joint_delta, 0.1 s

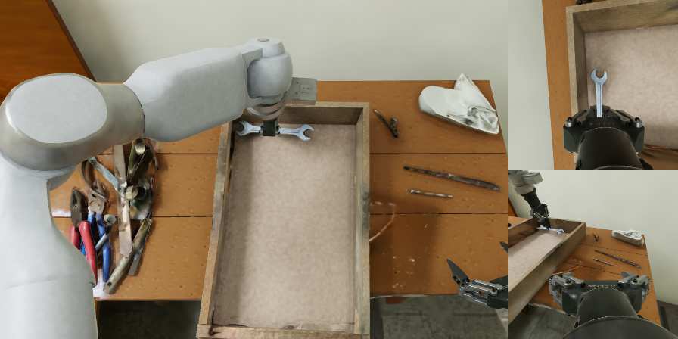R joints -120 72 70 135 20 -32 -37, 307 -336 119, 79 23 -57, 28 -96 0, 102. L joints 154 76 -88 -68 -46 36 40, 595 7 37, 18 -12 -98, -98 8 -19, 13. Camera 111 55 943, 40 0 -92, -1 -100 0

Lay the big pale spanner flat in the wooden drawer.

L499519544513456475471487
